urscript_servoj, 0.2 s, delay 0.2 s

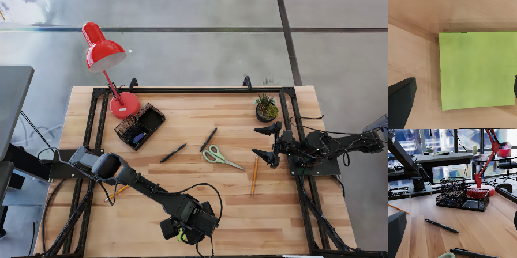R joints 9 1 1 2 23 3, 30 -220 192, 24 97 1, 97 -24 -7, 80. L joints -28 137 120 -66 5 39, -248 31 56, -15 -7 -99, -38 92 -1, 71. Camera -305 23 1026, 42 -2 -91, -2 -100 1
servoj([0.1587, 0.0249, 0.0090, 0.0325, 0.3999, 0.0593]) # right
rq_move(0) # right
servoj([-0.4953, 2.3871, 2.0917, -1.1434, 0.0943, 0.6805]) # left
rq_move(27) # left

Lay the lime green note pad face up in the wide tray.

servoj([0.1587, 0.0249, 0.0102, 0.0325, 0.3999, 0.0593]) # right
servoj([-0.5156, 2.3404, 1.9931, -1.0652, 0.0621, 0.6506]) # left
rq_move(0) # left
